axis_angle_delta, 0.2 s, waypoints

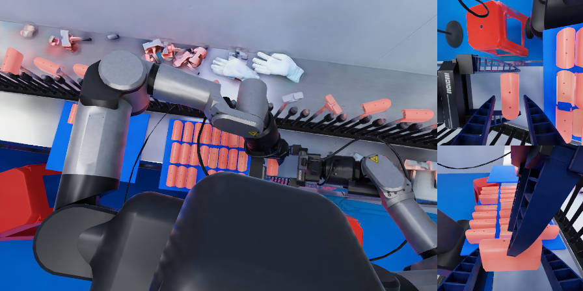R 240 -133 100, -8 91 -41, 100 9 0, 75. L 246 -122 136, -23 -41 -88, -8 91 -40, 44. Camera 122 20 864, 18 4 -98, 23 -97 0

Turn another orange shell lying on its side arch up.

right position: 0.0 0.0 0.0; gripper: 6.5
left position: 0.0 -0.2 -0.6; rotation: 0.46 0.32 0.83 0.1; gripper: 4.4
